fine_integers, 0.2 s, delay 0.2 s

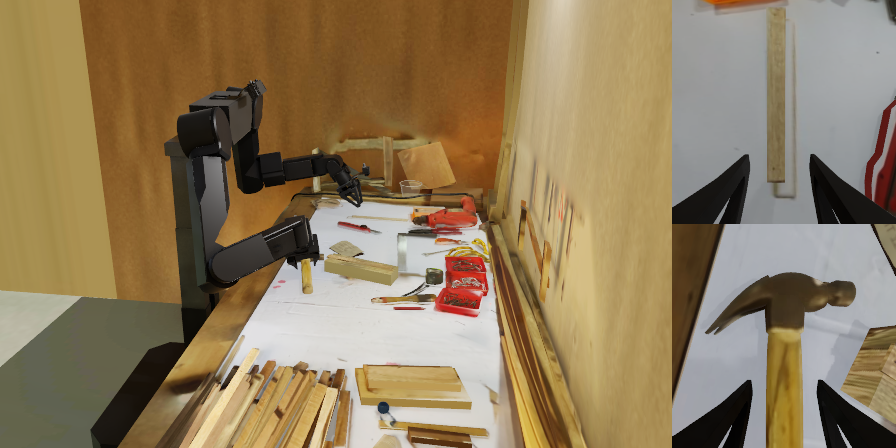R 241 -54 25, 6 48 -88, 97 19 16, 50. L 360 450 60, 55 -6 -83, -10 -100 1, 45. Camera 539 -1823 807, -11 93 -34, 99 12 0
24134,-5409,2504,-17494,-22055,-6106,5021,36040,45015,5969,29689,-1365,8896,4527

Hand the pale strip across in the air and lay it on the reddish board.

24137,-5412,2501,-17495,-22058,-6107,5117,36854,45704,3162,29863,-1147,8830,4515
